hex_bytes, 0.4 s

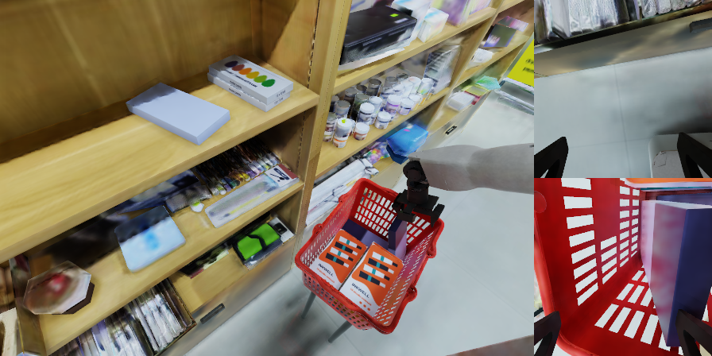R 504 768 462, 27 92 -30, -69 40 60, 90. L -292 919 -38, -33 87 37, 86 12 49, 83. Base. Head -34 50. Camera 373, 0 77 64, 100 0 0

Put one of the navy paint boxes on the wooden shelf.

7D47DD7CD80F7F680E000800800800800800800150800800800800800
